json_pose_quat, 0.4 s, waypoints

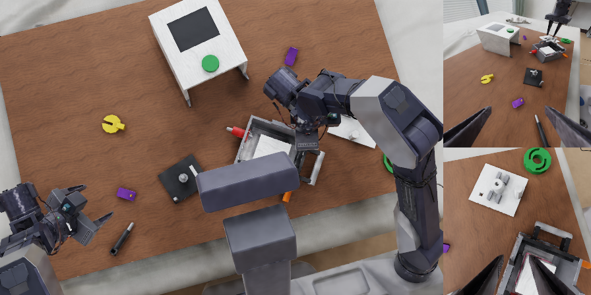R 304 -201 126, -4 -7 -100, -97 25 2, 36. L 266 274 190, 27 -55 -79, -85 -52 7, 77. Camera 136 39 1342, 15 -4 -99, -28 -96 0
{"right": {"position": [0.304, -0.201, 0.126], "rotation": [0.036, 0.613, -0.789, 0.016], "gripper": 0.036}, "left": {"position": [0.266, 0.274, 0.190], "rotation": [0.187, 0.829, -0.455, 0.265], "gripper": 0.077}}

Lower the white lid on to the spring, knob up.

{"right": {"position": [0.316, -0.346, 0.093], "rotation": [0.098, 0.569, -0.813, 0.068], "gripper": 0.037}, "left": {"position": [0.266, 0.273, 0.190], "gripper": 0.078}}
